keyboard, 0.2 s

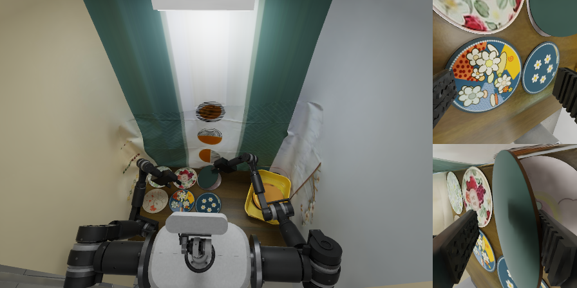R -17 1178 725, -69 72 11, 72 69 -3, 43. L -280 1149 598, 51 86 -2, 86 -51 -3, 80. Camera 1276, -1 77 63, 100 1 0

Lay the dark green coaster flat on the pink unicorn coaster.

R> d5 f11 s1 z6
